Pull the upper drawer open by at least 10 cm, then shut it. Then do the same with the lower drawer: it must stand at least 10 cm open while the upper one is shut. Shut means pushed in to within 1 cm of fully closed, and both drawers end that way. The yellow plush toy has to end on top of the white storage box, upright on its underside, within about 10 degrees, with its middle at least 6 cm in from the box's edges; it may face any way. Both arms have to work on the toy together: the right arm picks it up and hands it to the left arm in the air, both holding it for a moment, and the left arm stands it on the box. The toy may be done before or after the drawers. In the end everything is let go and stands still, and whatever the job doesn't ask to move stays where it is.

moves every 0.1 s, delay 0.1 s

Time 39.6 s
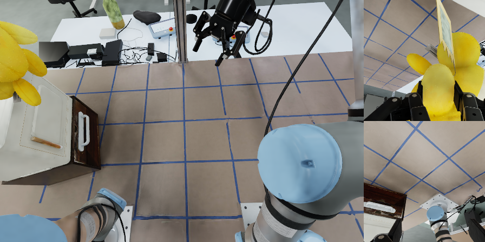C565 R511587343454576455569499428087 L381551301546578543431501572042

L396504482499484501490
L404504483499486501490
L412504484499487500490
L426506487500489500490
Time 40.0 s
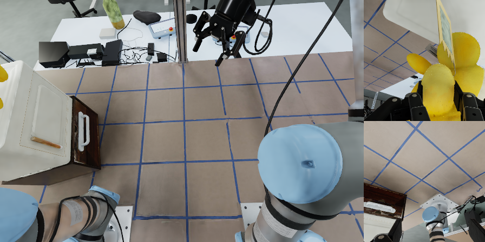C565 R511586343454576455569500428087 L357552297540578548422501563042

L438509489500490500490
L454516492500493501490
L467522494500495501490
L480526496
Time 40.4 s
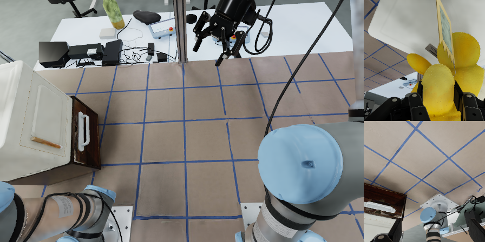C565 R511586343454576455569500428087 L343554295536579550418501557042

L488527497
L494523498
L497519499
L499513499
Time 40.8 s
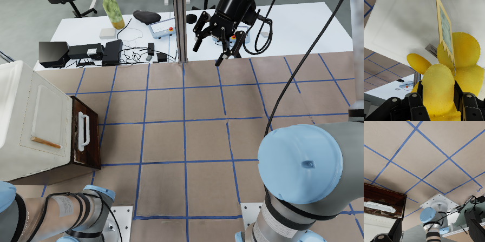C565 R511586343454576455569500428087 L340561294535579551417501556042

L500508499
L500504499
hold
hold
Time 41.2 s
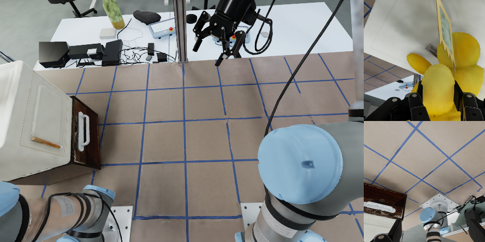C565 R511586343454576455569500428087 L340562294535579551417501556042

hold
hold
L500499500500500500540
L500499500500500500540
